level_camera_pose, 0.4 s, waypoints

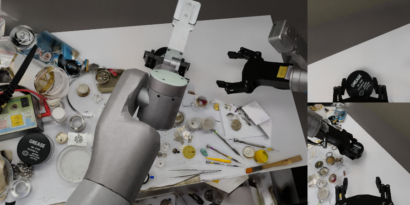R 240 622 257, -72 62 31, 40 0 92, 68. L 109 666 294, 16 77 62, 97 0 -25, 64. Camera 702, 11 96 27, 99 -12 0
R560655314428562531540500592068 L527666323516577562597500475064

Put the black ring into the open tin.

R560655314428562531540500592070 L527668323516577562597500475023
